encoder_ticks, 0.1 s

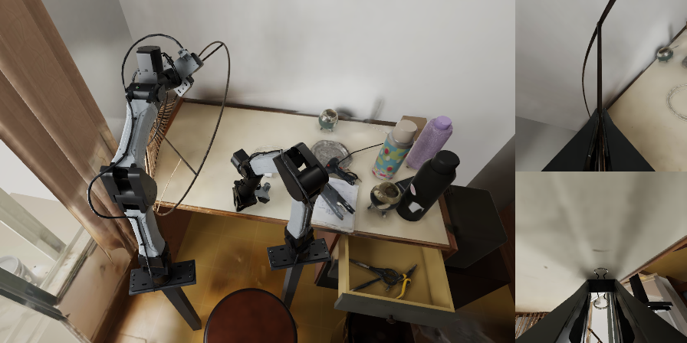R joints 28 92 47 -36 -20 113, 220 -49 14, -4 37 -93, -99 -11 0, 31. L joints -14 103 120 -34 22 45, 484 46 437, 77 -58 -26, -60 -52 -61, 6. Camera -388 -13 969, 62 -11 -78, -17 -98 0
2363,3100,2581,1637,1821,3334,31,1892,3215,3415,1662,2298,2565,6

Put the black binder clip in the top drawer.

2362,3108,2581,1632,1839,3336,25,1896,3215,3409,1667,2308,2568,0
